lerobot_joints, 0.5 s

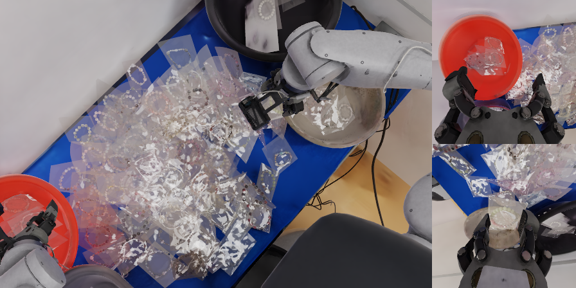R joints -41 -14 44 -115 -17 -36 81, 350 -324 155, 8 11 -99, 95 -31 4, 64. L joints 48 -64 -70 -94 58 13 -80, 568 243 195, 58 -8 -81, -13 -99 0, 121. Camera 239 21 1128, 15 -17 -97, -75 -66 0
{"right_j1.pos": -41.5, "right_j2.pos": -14.4, "right_j3.pos": 44.0, "right_j4.pos": -115.0, "right_j5.pos": -16.8, "right_j6.pos": -35.6, "right_j7.pos": 81.5, "right_grip.pos": 53, "left_j1.pos": 47.9, "left_j2.pos": -64.0, "left_j3.pos": -69.9, "left_j4.pos": -94.1, "left_j5.pos": 58.3, "left_j6.pos": 13.0, "left_j7.pos": -80.1, "left_grip.pos": 100}

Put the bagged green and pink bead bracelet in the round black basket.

{"right_j1.pos": -33.2, "right_j2.pos": -13.6, "right_j3.pos": 41.1, "right_j4.pos": -99.5, "right_j5.pos": -18.8, "right_j6.pos": -23.2, "right_j7.pos": 80.8, "right_grip.pos": 37, "left_j1.pos": 47.9, "left_j2.pos": -64.0, "left_j3.pos": -69.9, "left_j4.pos": -94.1, "left_j5.pos": 58.3, "left_j6.pos": 13.0, "left_j7.pos": -80.1, "left_grip.pos": 100}
